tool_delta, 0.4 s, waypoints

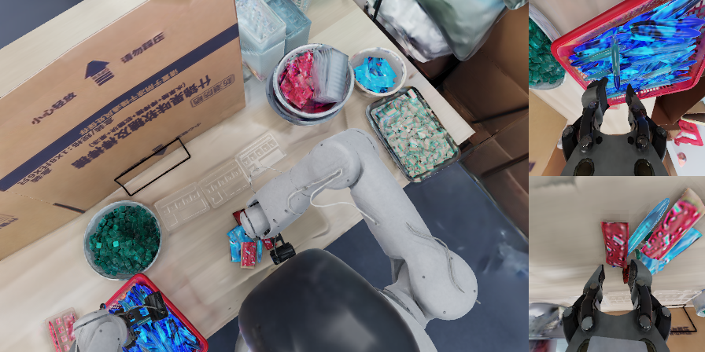R -8 1271 160, -1 100 1, -88 0 -47, 42. L -351 1161 -116, 0 100 1, 44 1 -90, 28. Camera 1306, 0 97 25, 100 0 0

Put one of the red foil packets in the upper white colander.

R504500524500501500501 L500500500500500500501
